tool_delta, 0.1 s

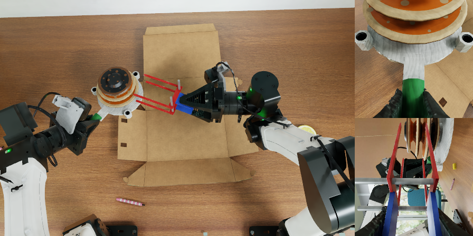R -2 654 294, -100 2 2, 1 100 -2, 37. L -242 697 268, 49 62 62, 80 -3 -60, 20. Camera 867, -3 93 36, 100 3 0

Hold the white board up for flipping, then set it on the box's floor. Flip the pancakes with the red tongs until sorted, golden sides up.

R500500500500500500497 L497495496502500498480
